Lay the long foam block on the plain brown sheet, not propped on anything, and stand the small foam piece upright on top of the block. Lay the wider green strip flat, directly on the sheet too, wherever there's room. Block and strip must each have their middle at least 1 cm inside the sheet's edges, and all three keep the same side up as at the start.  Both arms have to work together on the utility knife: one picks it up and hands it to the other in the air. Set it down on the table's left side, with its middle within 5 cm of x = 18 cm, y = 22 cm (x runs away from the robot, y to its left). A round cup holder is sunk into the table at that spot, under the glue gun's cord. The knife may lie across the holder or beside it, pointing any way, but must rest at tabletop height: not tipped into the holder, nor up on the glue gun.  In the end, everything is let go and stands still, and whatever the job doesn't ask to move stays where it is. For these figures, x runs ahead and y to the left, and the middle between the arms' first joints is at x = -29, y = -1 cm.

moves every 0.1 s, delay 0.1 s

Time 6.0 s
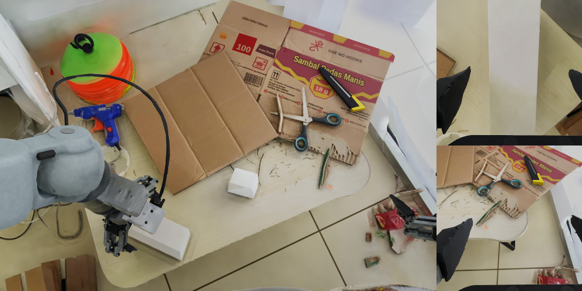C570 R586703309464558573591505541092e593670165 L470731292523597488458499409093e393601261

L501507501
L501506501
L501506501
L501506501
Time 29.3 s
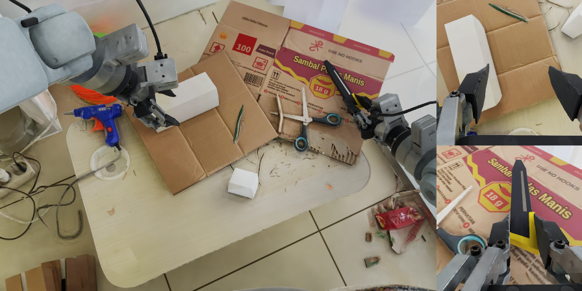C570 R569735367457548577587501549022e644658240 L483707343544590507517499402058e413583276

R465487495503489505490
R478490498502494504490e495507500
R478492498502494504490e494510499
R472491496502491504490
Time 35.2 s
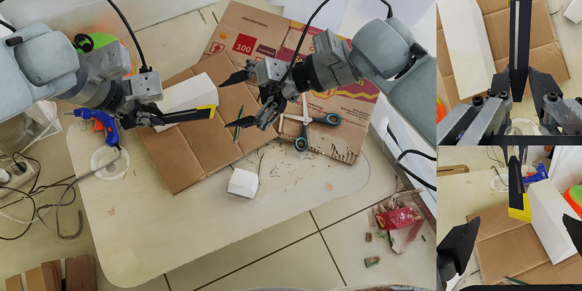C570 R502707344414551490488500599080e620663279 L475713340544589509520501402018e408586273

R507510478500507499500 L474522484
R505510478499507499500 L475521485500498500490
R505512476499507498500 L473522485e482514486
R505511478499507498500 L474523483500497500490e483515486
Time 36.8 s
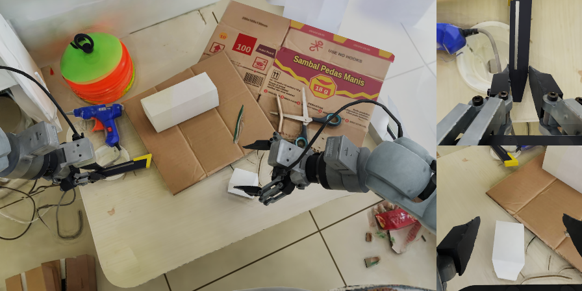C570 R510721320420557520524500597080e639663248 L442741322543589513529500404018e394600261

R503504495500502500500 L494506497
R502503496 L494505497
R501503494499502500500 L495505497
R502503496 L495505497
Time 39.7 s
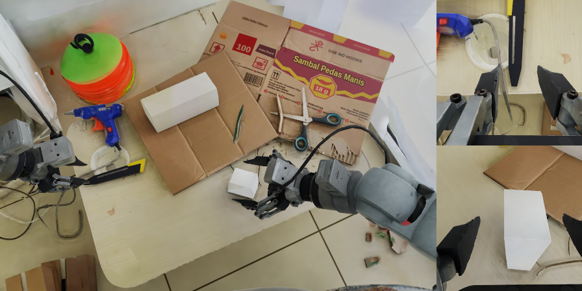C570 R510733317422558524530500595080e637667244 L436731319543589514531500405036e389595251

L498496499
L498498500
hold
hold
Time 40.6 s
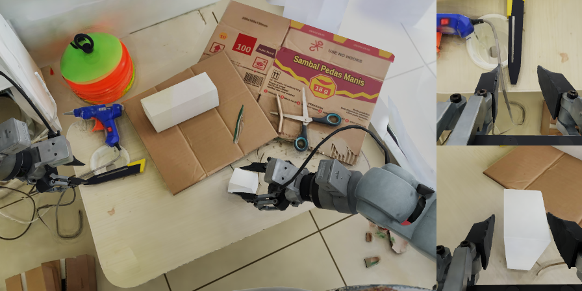C570 R510733317422558524530500595040e637667244 L436730319543589514531500405036e389595250

R500500500500500500460
R500500500500500500471
R500500500500500500478
R500500500500500500478
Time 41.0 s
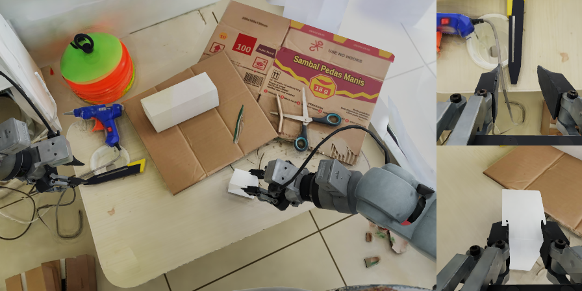C570 R510733317422558524530500595023e637667245 L436730319543589514531500405036e389595250

R500500500500500500478
R492491511500497500490
R485481521500493500490
R477470534501490500490
R475468538501489500490
R473466541501489500490
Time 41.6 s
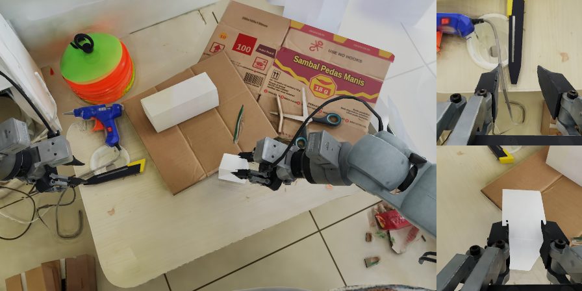C570 R502724327419558513517501599023e630669257 L436730319543589514531500405036e389595250

R475467541501489500490
R474468541501489500490
R474470542501489499490
R475481539500489500490
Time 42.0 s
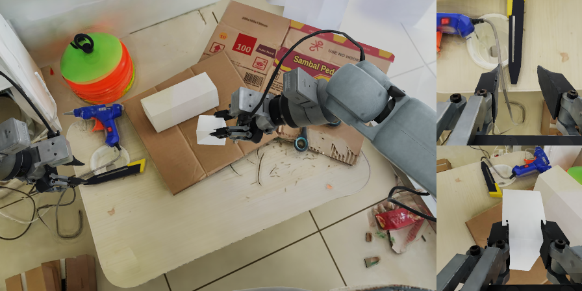C570 R491711341418558500500500600022e617668277 L436730319543589514531500405036e389595250

R478491536500490500490
R483500531499493499490
R489500521500496499490e474496520
R491505516500497499490
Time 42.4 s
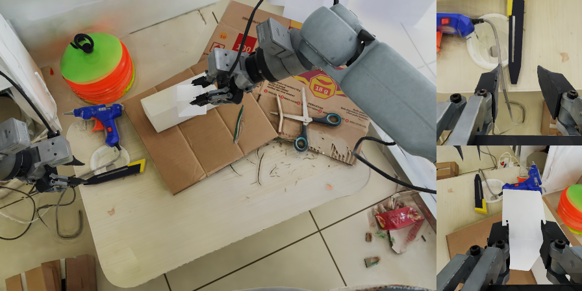C570 R483708352419558490488500599022e603664291 L436730319543589514531500405036e389595250

R491508514499496500490
R491507514500496500490
R494508512500497500490
R495507509
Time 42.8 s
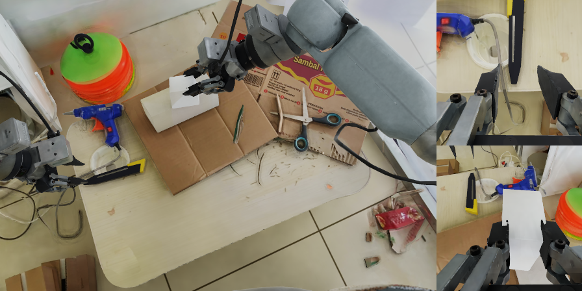C570 R479711356420558486482500598022e595663295 L436730319543589514531500405036e389595250

R496505507500498499490
R497503505
R496502505
R497504505499499500490
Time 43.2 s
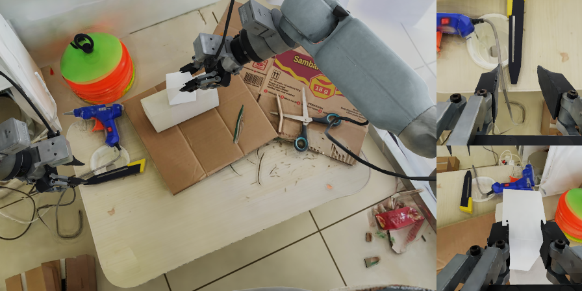C570 R478712359420558485481500598022e591662298 L436730319543589514531500405036e389595250

R496504504499498500490
R497503505
R499501502
R500501500e501495503
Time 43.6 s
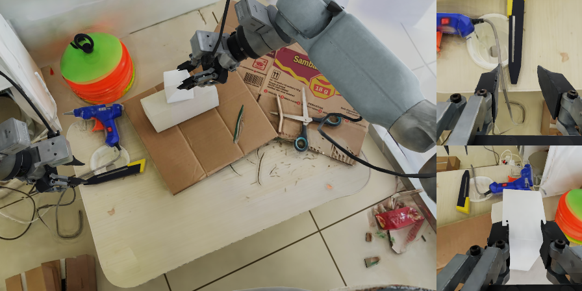C570 R477713360420558483479500598022e588661299 L436730319543589514531500405036e389595250

Re501495503
hold
hold
hold
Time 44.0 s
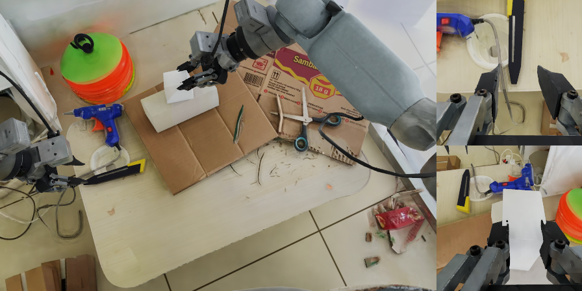C570 R477714360421558483479500598022e588660300 L436730319543589514531500405036e389595250

R500499501500499500530
R500499500500499500530
R499500500500500500526
R499500499500500500510
hold
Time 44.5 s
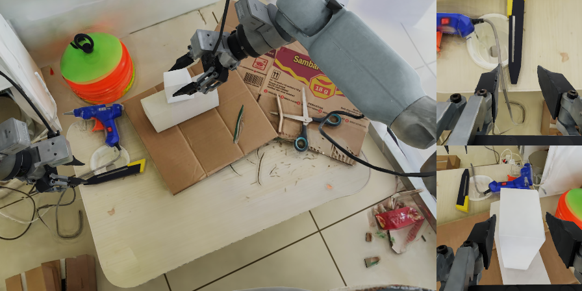C570 R477713361421558483478500598051e588659300 L436730319543589514531500405036e389595250

hold
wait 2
R506491500
R512482502
R518472505
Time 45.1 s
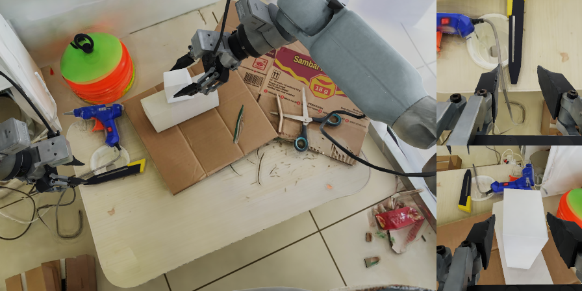C570 R478712360421558482478501598051e589659300 L436730319543589514531500405036e389595250

R520466506
R519467506
R518470505
R510481503
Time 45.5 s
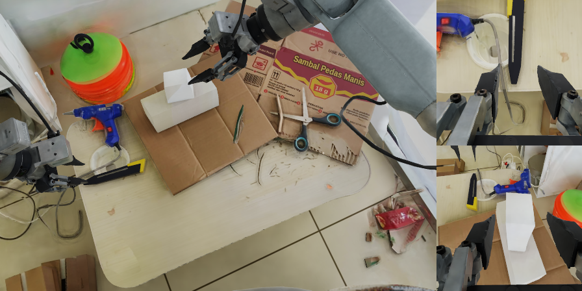C570 R486701362421559482478501598051e595655300 L436730319543589514531500405036e389595250

R503492502
R499498500
hold
hold
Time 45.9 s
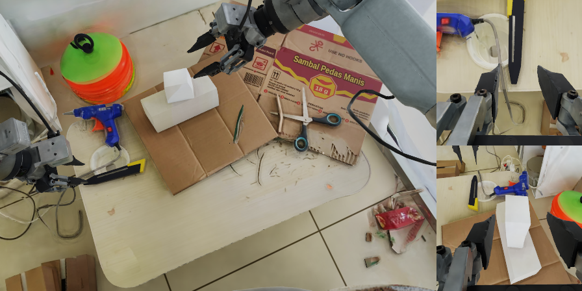C570 R488698363421558482478500598051e597653301 L436730319543589514531500405036e389595250

hold
hold
hold
hold
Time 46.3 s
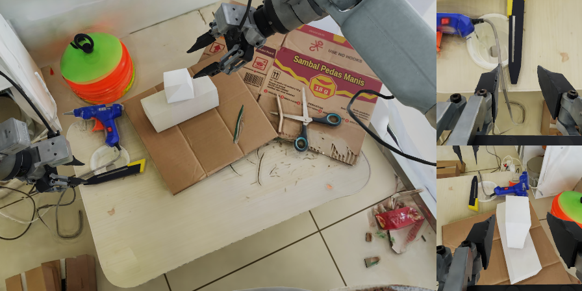C570 R488697363421558482478500598051e597653301 L436730319543589514531500405036e389595250

hold
hold
hold
hold
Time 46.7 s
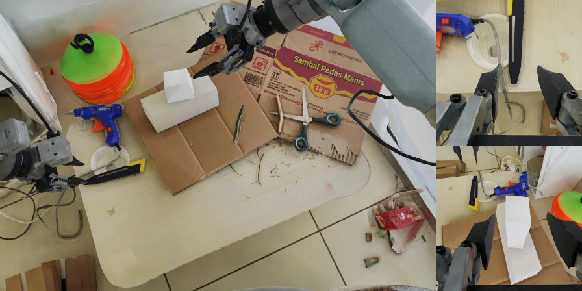C570 R488697363421558482478500598051e597653301 L436730319543589514531500405036e389595250

hold
hold
hold
hold
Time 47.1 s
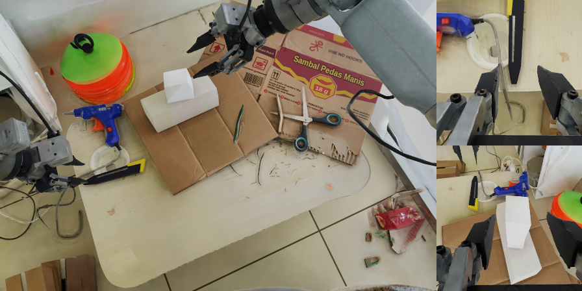C570 R488697363421558482478500598051e597653301 L436730319543589514531500405036e389595250

done
